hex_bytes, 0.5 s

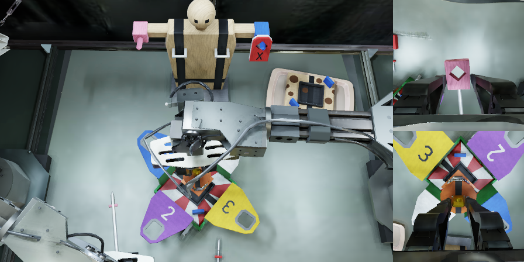R 3 654 199, 3 100 0, -100 3 -9, 19. L -137 667 18, -3 100 1, -100 -3 -8, 37. Camera 808, 0 92 40, 100 0 0

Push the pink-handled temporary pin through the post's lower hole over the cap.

8037F8902800800800FFF7FD803800805802800FFF
